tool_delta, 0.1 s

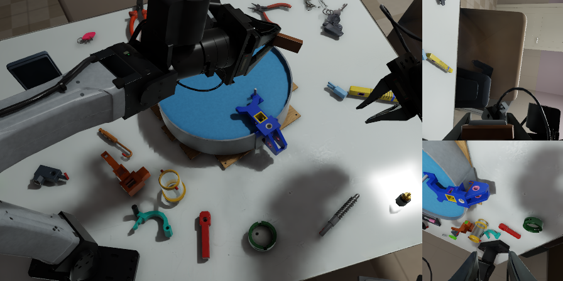R 220 540 332, -60 80 3, 47 37 -80, 24. L 58 453 422, 78 35 51, 30 -94 18, 26. Camera 737, -6 88 47, 100 7 0

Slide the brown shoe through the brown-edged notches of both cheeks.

R505491493505492516499 L480479529501511507488
